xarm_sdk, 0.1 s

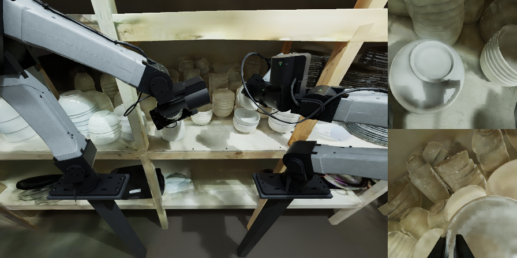R 247 -197 231, 97 18 -19, 6 -86 -51, 8. L 204 57 141, 79 3 -61, 27 -91 30, 98. Camera -256 -4 427, 79 -1 -61, -1 -100 1
right.set_servo_cartesian([246.8, -197.2, 231.1, -109.9, -56.8, -62.8])
right.set_gripper_position(69)
left.set_servo_cartesian([203.9, 57.3, 140.8, 153.7, -46.9, 36.5])
left.set_gripper_position(846)

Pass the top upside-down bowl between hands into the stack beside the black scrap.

right.set_servo_cartesian([250.9, -221.4, 228.0, -113.2, -67.2, -65.9])
right.set_gripper_position(0)
left.set_servo_cartesian([224.9, 72.7, 120.3, 180.1, -54.5, 14.9])
left.set_gripper_position(850)
